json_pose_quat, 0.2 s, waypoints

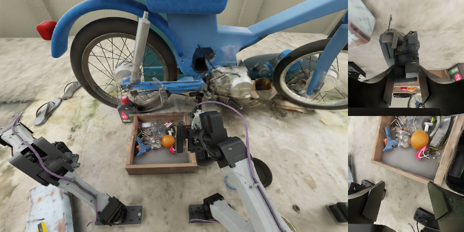R 216 -77 276, 59 46 -66, 30 -89 -35, 87. L 239 494 113, 5 -18 -98, 99 14 2, 44. Camera -91 -12 820, 64 -4 -76, -2 -100 3
{"right": {"position": [0.216, -0.077, 0.276], "rotation": [0.225, -0.908, -0.079, -0.344], "gripper": 0.087}, "left": {"position": [0.239, 0.494, 0.113], "rotation": [0.077, 0.652, 0.753, -0.050], "gripper": 0.044}}

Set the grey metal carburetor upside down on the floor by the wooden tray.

{"right": {"position": [0.238, -0.035, 0.271], "rotation": [0.272, -0.874, -0.081, -0.395]}, "left": {"position": [0.270, 0.480, 0.165], "rotation": [0.121, 0.597, 0.793, 0.011], "gripper": 0.000}}
